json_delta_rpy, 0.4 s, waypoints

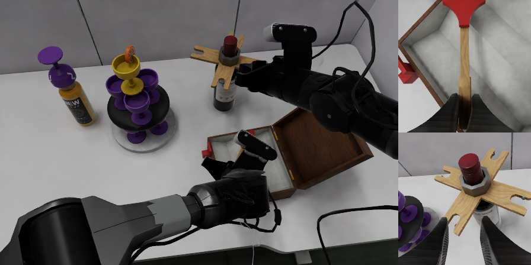R 405 -142 257, 78 33 -53, 20 -93 -30, 27. L 268 -96 74, 48 -3 -88, -53 -80 -26, 11. Camera 17 1 694, 51 -5 -86, -10 -99 0

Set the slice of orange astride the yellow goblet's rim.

{"right": {"position": {"x": -29.8, "y": -53.7, "z": -7.9}, "rotation": {"roll": -4.8, "pitch": 8.2, "yaw": -1.8}}, "left": {"position": {"x": 2.4, "y": -2.4, "z": -13.1}, "rotation": {"roll": -0.6, "pitch": -1.1, "yaw": -0.5}, "grip": 0.09}}
